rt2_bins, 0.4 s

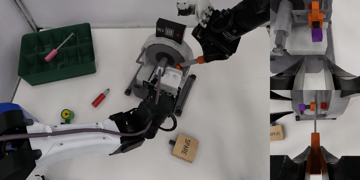R 341 -147 287, 27 41 -87, 91 -42 8, 16. L 312 -55 145, 87 -39 -29, -41 -91 -1, 29. Camera -3 6 703, 50 7 -86, 4 -100 -5

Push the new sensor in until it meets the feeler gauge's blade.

0 129 128 128 129 128 129 255 128 128 129 124 122 128 170
